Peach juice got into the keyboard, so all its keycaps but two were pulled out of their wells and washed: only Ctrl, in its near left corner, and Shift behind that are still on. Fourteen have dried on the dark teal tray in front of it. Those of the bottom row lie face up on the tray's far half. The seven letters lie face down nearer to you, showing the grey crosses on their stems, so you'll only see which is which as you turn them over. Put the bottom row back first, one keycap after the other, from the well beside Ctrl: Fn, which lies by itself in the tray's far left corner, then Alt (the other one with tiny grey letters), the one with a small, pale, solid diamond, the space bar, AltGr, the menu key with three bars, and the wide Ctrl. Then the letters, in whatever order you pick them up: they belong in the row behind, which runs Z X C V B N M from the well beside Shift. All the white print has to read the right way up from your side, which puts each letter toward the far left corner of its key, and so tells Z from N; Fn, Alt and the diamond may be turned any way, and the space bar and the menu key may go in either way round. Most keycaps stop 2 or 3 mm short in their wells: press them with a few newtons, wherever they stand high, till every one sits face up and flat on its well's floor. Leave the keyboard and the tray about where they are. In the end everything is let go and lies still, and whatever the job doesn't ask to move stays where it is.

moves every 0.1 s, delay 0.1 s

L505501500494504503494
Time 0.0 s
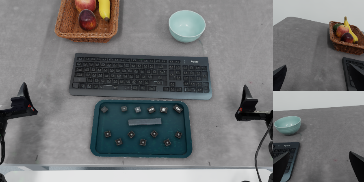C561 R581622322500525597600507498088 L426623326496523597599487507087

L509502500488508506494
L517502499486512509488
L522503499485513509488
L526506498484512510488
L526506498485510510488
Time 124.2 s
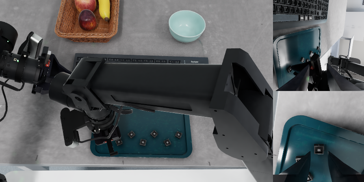C561 R482648305502600501470499595024 L471620323589545499545411495022

R501509500
R502509500
R501509499
R501507499
R501504499
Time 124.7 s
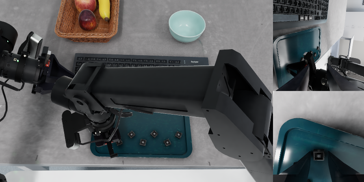C561 R482651305502600501470499595024 L471620323589545499545411495022

R502503500
R502503500
R501503499
R501502499
R501502499
R501502499
R501502499
R501502499499501500494
R501502500499501500494
R501502500500500499488
R501502501500500499489
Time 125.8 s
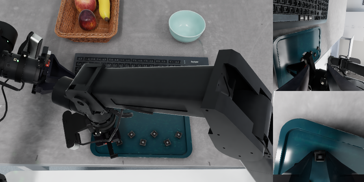C561 R482651305501600500471500596015 L471620323589545499545411495022

R501502501501500499492
R501502501501500499492
R501502501501500499495
R500502501500500500495
R500502501500500500504
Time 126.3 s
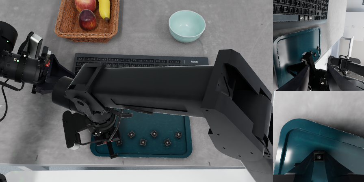C561 R482651305501600500471500596015 L471620323589545499545411495022

R500501500
R500501501
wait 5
R501498501500500502500 L503500498500500498505
R502495501500501504500 L506499496500500496505
R504488501499502511500 L507499494499500494500
R506482501498503517500 L508499493499500494500
R506476501497503522500 L511498491499500494500
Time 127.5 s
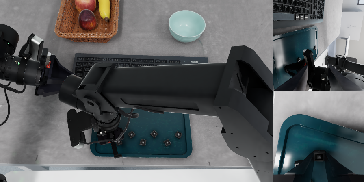C561 R485649305492600499474499597015 L473619321592540499540408495026

R503473500497502525500 L514497489499500494500
R504474500497501525500 L515497489499500494500
R505474499498501524500 L515498490499499494500
R506474499498501524500 L516498489499499494500
R506473499498501524500 L518497489499499494500
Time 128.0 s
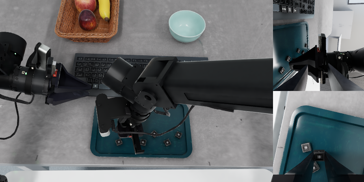C561 R492640305459591496482496598015 L480618315595531499531405495026

R507473500498501525500 L519496489499500493500
R508473500498501525500 L519495490499499493500
R508473500498501525500 L519495490499499494500
R508472499498501525500 L520495491500499494500
R508472499498501525500 L520496492500498494500
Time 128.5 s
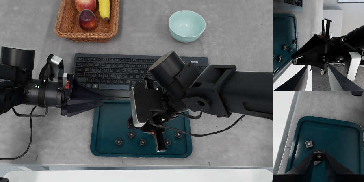C561 R500631306427569495490496599015 L491616308598520497520402495026

R509471499499501524500 L520495494500498494500
R510471499499502524500 L518494496501497494500
R510471499499502525500 L517495497501497494500
R509472500499501523500 L515495498501497494500
R507473500500500520500 L513495499501497495500
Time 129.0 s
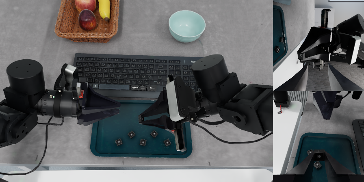C561 R506624306410543497496499600015 L498615304599512497512401496026

R505476499500500517500 L510495500501498496500
R502483498501500511500 L505497501500498497500
R501484499501500511500 L504498501500498497500
R501484499501500512500 L504499501500498497500
R501482499501500513500 L504498502501498497500
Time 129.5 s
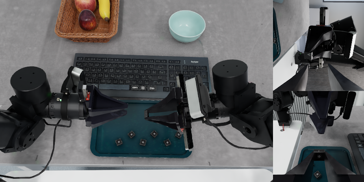C561 R508620306403526499499501600015 L501614303600507497507400496026

R501482500501500512500 L504498502501498497500
R498485500500501516500 L505498501501498495500
R494487499500502520500 L507498500500498494500
R495485499502501516500 L505496501501498495500
R498481501505501510500 L502496502501497497500
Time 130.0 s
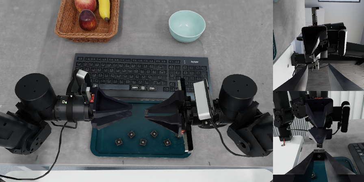C561 R507618306400505501502505600015 L504613303600501497501400496026

R499488500503500504500 L500498502
R500494499
R500496499
R500496500
R500496500
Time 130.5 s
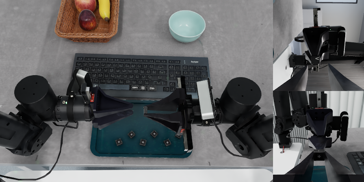C561 R507615306400502501502503600015 L504613303600500499500400495026

R500497500
hold
hold
hold
L505500499
L510501498
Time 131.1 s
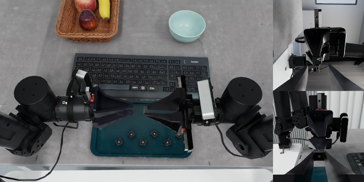C561 R507615306400502501502503600015 L504613303600500500500400496026

L511500498
L509499500
L508500500
L508500500
L506499500
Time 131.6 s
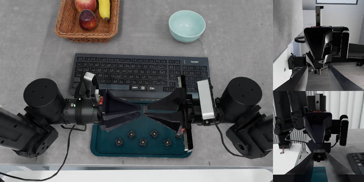C561 R507615306400502501502503600015 L509614302600500499500400496026

L505499501
L506500501
L504500501
L502499501
hold
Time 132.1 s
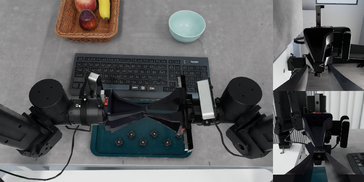C561 R507615306400502501501503600015 L511614302600500500500400496026

hold
L499499501
L499499502
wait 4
L499500500500501500494
L500500500501501500494
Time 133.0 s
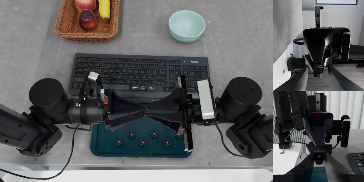C561 R507615306400502501501503600015 L510613303600500500500400496024

L500500499500500500488
L500500499500500500488
L500500500500500500490
L500500500500500500492
L500500500500500500495
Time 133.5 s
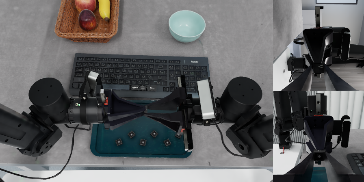C561 R507615306400502501501503600015 L510613303600500499500400496014

L500500500500500500495
L500500500500500500504
hold
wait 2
R500500500500500500514
R500500500500500500509
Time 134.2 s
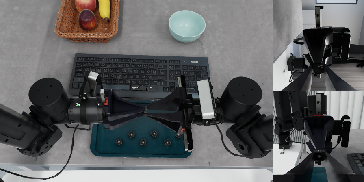C561 R507615306400502501501503600018 L510613303600500499500400496014

hold
hold
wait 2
R502501500 L497500501
R504501500 L493501502
R506504498498503496500 L489503505497497503500
